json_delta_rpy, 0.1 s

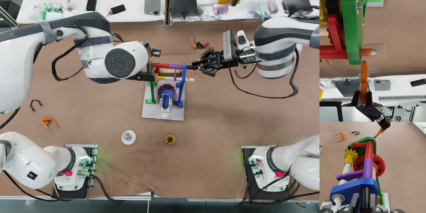R 391 -116 322, 9 87 -48, 100 -9 3, 16. L 450 94 359, 67 -10 -73, 13 99 -2, 8. Camera -10 28 930, 33 2 -94, 0 -100 -3

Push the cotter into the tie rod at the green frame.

{"right": {"grip": 0.00}, "left": {"position": {"x": 0.3, "y": 0.0, "z": 0.1}, "grip": 0.00}}
